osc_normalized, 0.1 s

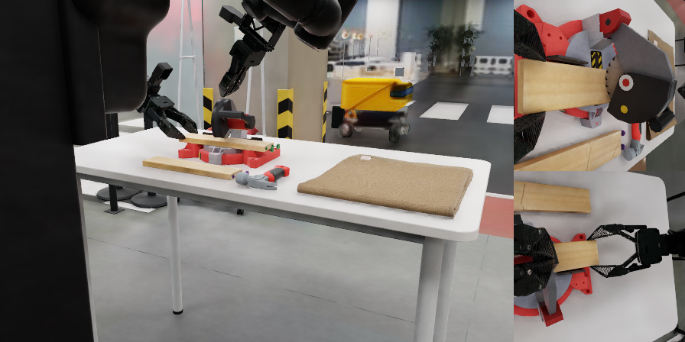R 480 45 190, 6 58 -82, 99 -10 -1, 0. L 483 169 53, 1 -82 -58, -100 -1 0, 61. Camera -664 -673 349, 85 46 -27, 47 -88 0

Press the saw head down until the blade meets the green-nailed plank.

[0.049, 0.007, 0.048, 0.000, 0.000, 0.000, 1.00, 0.000, 0.000, 0.000, 0.000, 0.000, 0.000, 0.57]
